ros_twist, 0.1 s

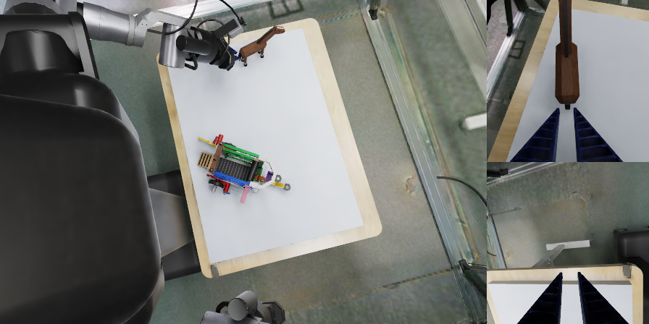R 201 -291 153, 18 -21 -96, -97 12 -21, 23. L 312 450 71, 63 17 -76, 26 -97 0, 21. Camera 211 -50 995, 4 16 -99, 97 -24 0

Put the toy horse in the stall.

right_twist: {linear: {x: 0.000, y: 0.000, z: 0.000}, angular: {x: 0.00, y: 0.00, z: 0.00}}
right_gripper: {position: 0.022}
left_twist: {linear: {x: 0.003, y: 0.002, z: -0.025}, angular: {x: 0.00, y: 0.00, z: 0.00}}
left_gripper: {position: 0.022}
